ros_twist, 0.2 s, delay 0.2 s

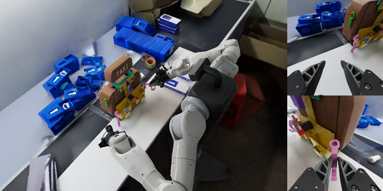R 412 -174 107, 63 46 -62, 60 -80 2, 14. L 369 325 165, 64 -30 -71, -42 -91 0, 41. Camera -124 705 1227, 36 -53 -77, -83 -56 0

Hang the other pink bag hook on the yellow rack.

right_twist: {linear: {x: 0.003, y: 0.002, z: -0.016}, angular: {x: 0.00, y: 0.00, z: 0.00}}
right_gripper: {position: 0.000}
left_twist: {linear: {x: 0.000, y: 0.000, z: 0.000}, angular: {x: 0.00, y: 0.00, z: 0.00}}
left_gripper: {position: 0.042}
